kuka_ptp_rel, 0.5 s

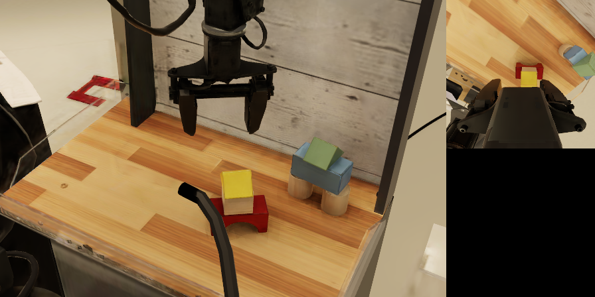R joints -4 1 22 1 69 -40, 280 -13 128, -5 0 -100, 59 -81 -3, 50. Camera -124 -241 456, 69 38 -62, 49 -87 0

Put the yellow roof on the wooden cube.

PTP_REL {A1 -0.29, A2 0.09, A3 0.07, A4 -0.01, A5 -0.10, A6 -0.20}
GRIP(51.4)
